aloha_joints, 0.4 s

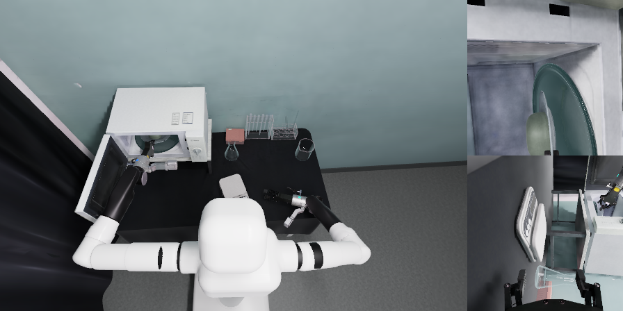R joints 13 59 -45 -78 -72 -46 -44, 365 -169 80, 28 95 -15, 5 15 99, 69. L joints -18 80 20 -105 9 14 -19, 556 408 296, 92 -7 -37, -37 3 -93, 3. Camera -133 32 1368, 50 -2 -87, -1 -100 1
[-0.314, 1.398, 0.357, -1.829, 0.158, 0.245, -0.331, 0.04, 0.233, 1.025, -0.777, -1.353, -1.261, -0.798, -0.771, 0.99]

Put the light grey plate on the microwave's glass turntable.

[-0.439, 1.342, 0.384, -1.794, 0.201, 0.235, -0.561, 0.30, 0.233, 1.025, -0.777, -1.353, -1.261, -0.798, -0.771, 0.99]
